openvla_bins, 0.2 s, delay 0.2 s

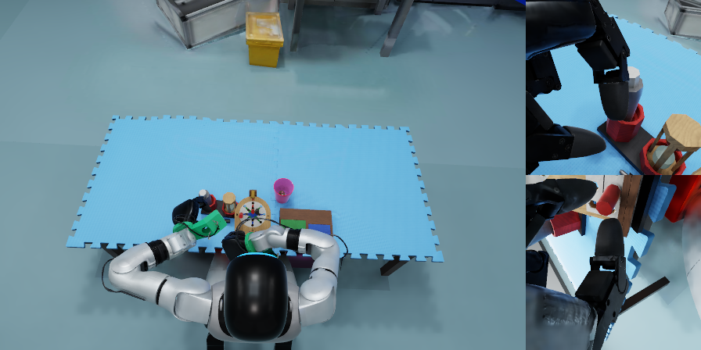R -65 232 1085, 1 -17 99, -76 64 12, 19, tips 7 73 125, 4 101 118, -42 46 51. L -177 131 1045, 49 22 84, 13 94 -32, 18, tips -4 -76 127, -5 -101 122, -46 -48 60. Camera 1105, 2 -52 -85

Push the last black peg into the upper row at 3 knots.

139 118 116 117 116 143 71 128 128 128 128 128 128 128 128 128 128 128 128 128 128 128 64 128 128 128 128 128 128 128 128 128
